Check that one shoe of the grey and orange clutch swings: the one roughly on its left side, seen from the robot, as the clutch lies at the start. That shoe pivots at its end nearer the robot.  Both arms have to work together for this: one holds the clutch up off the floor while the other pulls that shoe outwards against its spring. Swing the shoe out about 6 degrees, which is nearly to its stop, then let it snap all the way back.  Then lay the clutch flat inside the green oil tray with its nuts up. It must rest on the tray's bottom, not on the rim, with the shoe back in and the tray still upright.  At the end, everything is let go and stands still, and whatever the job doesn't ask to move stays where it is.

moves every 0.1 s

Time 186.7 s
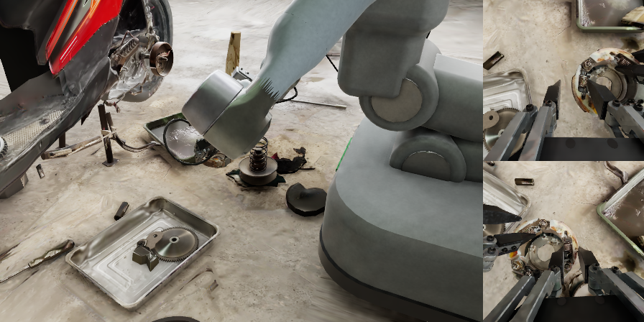C534 R481676524445583500504503600020e584590585 L474676506469585543580499560037e496576389

L501474498
R496499509500501500490 L500463496
R494499517499502500490 L499460494
R491497517 L504468496
R487496522500504501490 L504472496
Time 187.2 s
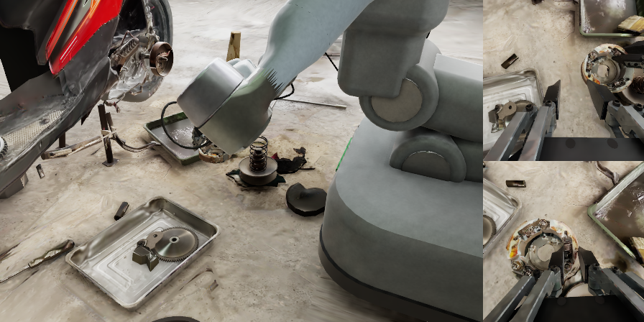C534 R479677530445584502507503600020e584588587 L474662501468585542579499561037e495570382

R486497527499505501490 L505473492
R484497534500505501490e494487512 L503471488e498477483
R488497525500503501490e493488510 L504480495e496482490
R487497522500503501490 L504484496
R488500524499504500490 L506485493
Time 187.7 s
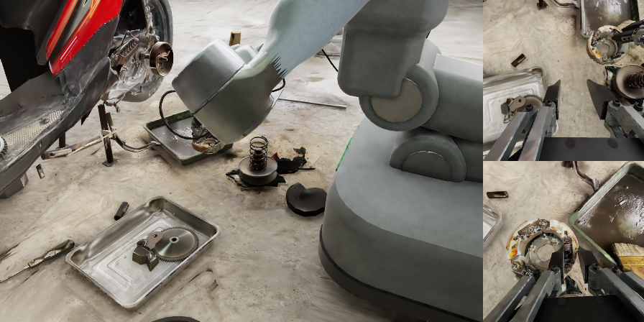C534 R474676543445584505514503599020e583584591 L474653495468585543579500561037e495562376

R484500534500505500490 L504482490
R487498525500503501490 L504487497
R488499523499503501490 L504490500
R487501526499504501490 L504492499e498489496
R483501537500506501490 L503491498e497487495
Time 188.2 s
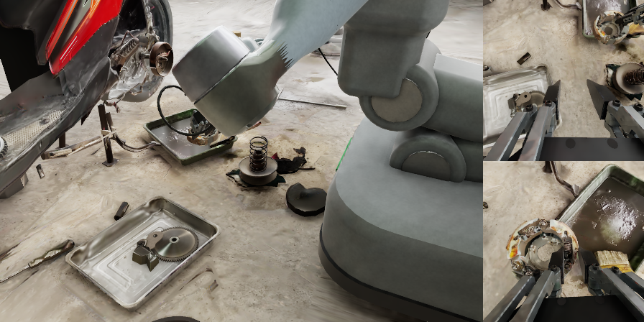C534 R469678558446584509520503598020e583582593 L474648491468585543579500561037e496557372

R486499526500504501490 L503494500
R487501523500503501490 L504497503
R486504525499504500490 L504498504
R483505535500506500490 L504498504
R486501524500504501490 L503499504
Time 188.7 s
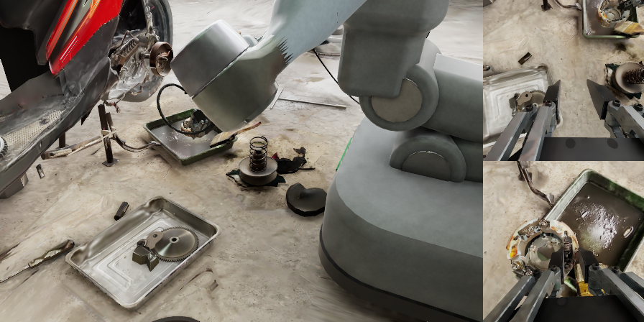C534 R464680572447584513528502596020e580581593 L475647491468585543580499561037e496555372

R487504521500503501490 L503499504
R485508523499504501490 L503499503e495494502
R483509533500505501490 L502499503e494493502
R487504524500504502490
R487508521500504502490
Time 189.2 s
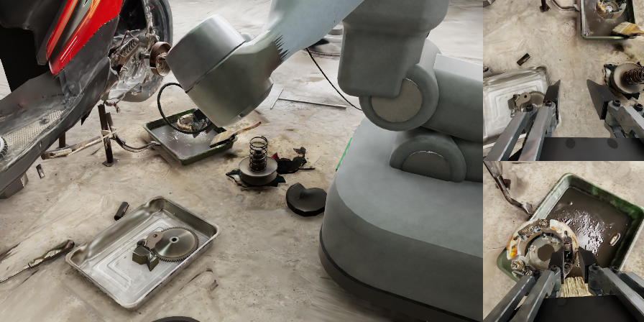C534 R460685584448584517533502594020e577581592 L475647491468584543580499560037e494554372

R485515520499504501490
R485519527500505501490
R489511522501504501490
R492515514500504501490
R490519507499503501490
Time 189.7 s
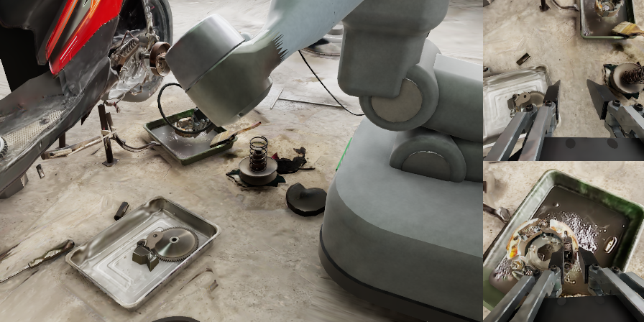C534 R456693593449584519539503592020e572583588 L475647491469584544580499560037e494553372

R492520507500503501490 Le496494501
R495517509501503500490 Le496493501
R495513508500503501490
R495508503
R495505501
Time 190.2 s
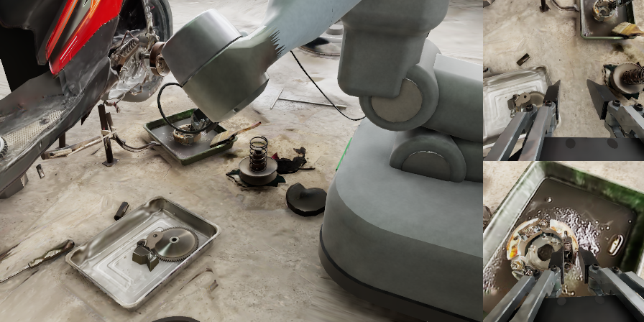C534 R455702596449584521543503590020e567587583 L475647492468584544580499560037e493552373

R496506500
R496506498
R497505498
R496504499
R496504499
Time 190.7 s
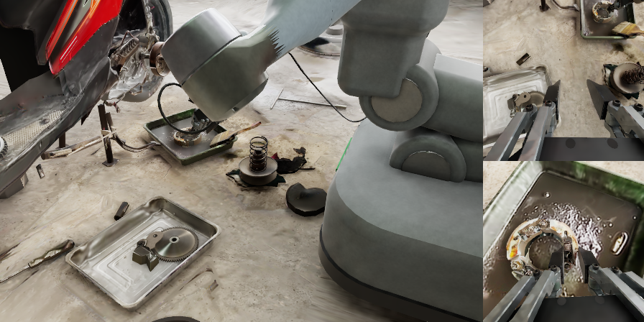C534 R455706596449584521543503590020e565588581 L475647491469584544580499560037e493552373

R496504499
R496502499 Le497494501
R496500499 Le497494501
R496499498
R496499498
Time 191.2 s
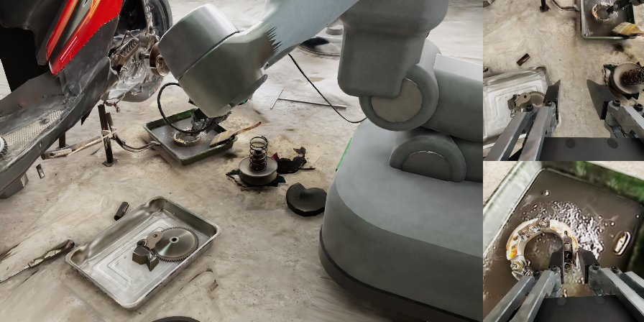C534 R454707596449583521543503590020e565588580 L475646492468584544580499560037e492551373

R497499498
R497498498
R497498498
R497499498
R498499499
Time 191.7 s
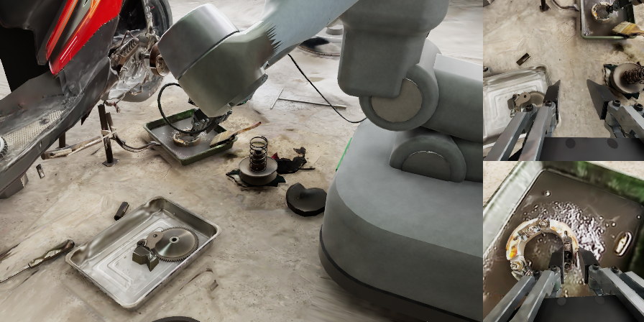C534 R454707596449583521543503590020e564588580 L475647491469584544580499560037e492551373

R498499500
hold
hold
R500499501500500500519
R500499501500500500519
R500500500500500500516
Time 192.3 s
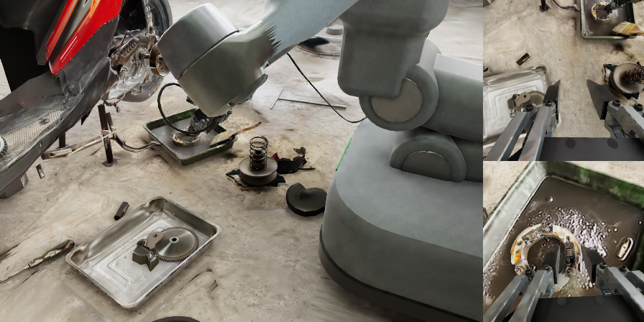C534 R452705595448583521543504590035e564588580 L475647491469584544580499560037e492551373

R505504501500500498505
R506495500
R505484500
R505466497
R506455495
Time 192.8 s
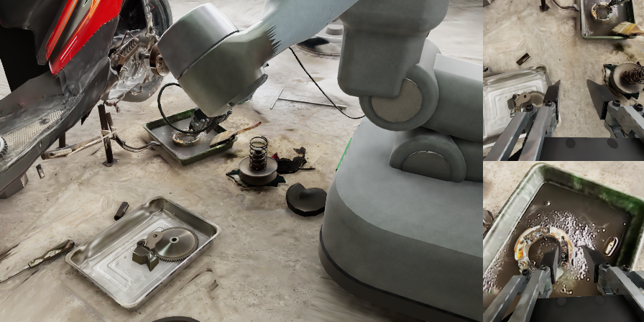C534 R455697596450584522544502590037e569585585 L475647491469584544580499560037e492551373

R509450490
R512451487e531491519
R512464487e525494512
R509476489
R506490494
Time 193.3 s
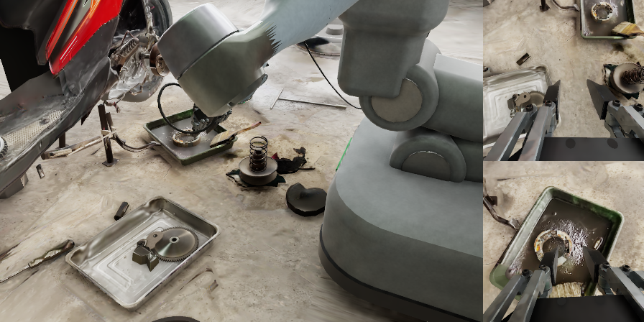C534 R460679593449583521543503590037e579581593 L475647491469584544580499560037e492551373

R503498497
R502502499
R502502500
R502501500
R502501500
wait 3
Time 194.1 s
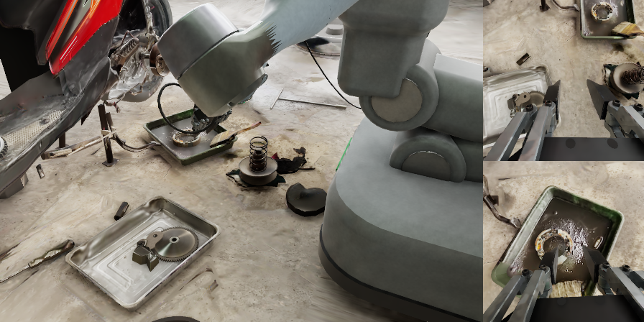C534 R460679592449583521543503590037e580580593 L475647491469584544580499560037e492551373

hold
hold
hold
hold
hold
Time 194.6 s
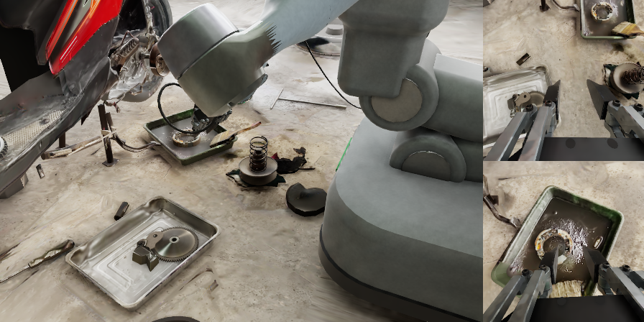C534 R460679592449583521543503590037e580580593 L475647491469584544580499560037e492551373

hold
hold
hold
hold
hold
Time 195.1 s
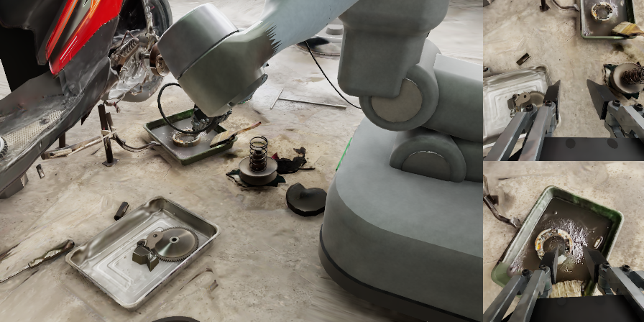C534 R460679592449583521543503590037e580580593 L475647491469584544580499560037e492551373

done
